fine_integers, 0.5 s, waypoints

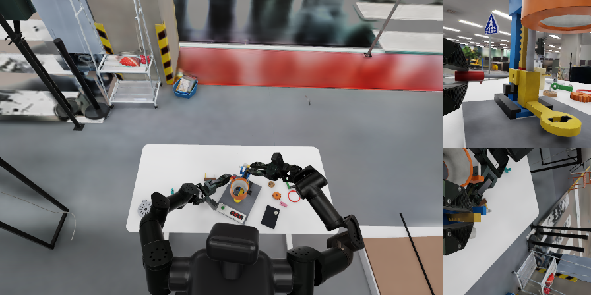R 538 -119 260, 40 77 -50, 89 -46 0, 12. L 582 -23 70, 58 -81 -12, -13 5 -99, 15. Camera -109 45 1399, 56 -1 -83, 2 -100 2
53823,-11921,25967,-19980,-12224,-11619,1245,58244,-2297,6961,-7153,19870,-18116,1478

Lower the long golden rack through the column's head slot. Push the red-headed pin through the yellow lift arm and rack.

53701,-11893,25495,-20010,-12221,-11524,0,58235,-2316,6956,-7168,19882,-18111,0
